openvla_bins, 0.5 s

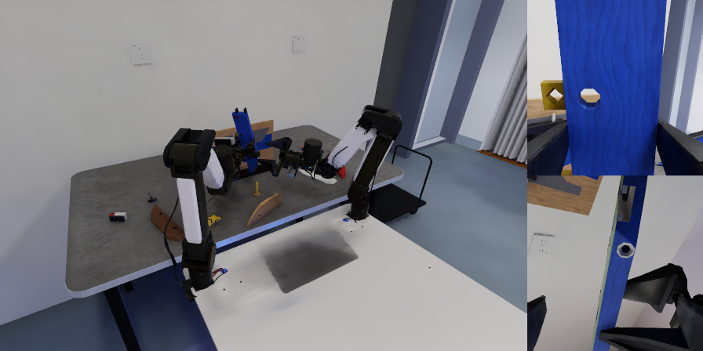R 1 -87 1088, -94 -24 24, -34 74 -57, 83. L -63 -126 1070, 35 -64 68, 91 7 -40, 54. Camera 666, 0 -87 -49

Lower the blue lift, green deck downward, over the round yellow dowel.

130 133 135 189 146 92 255 128 128 128 128 128 128 38
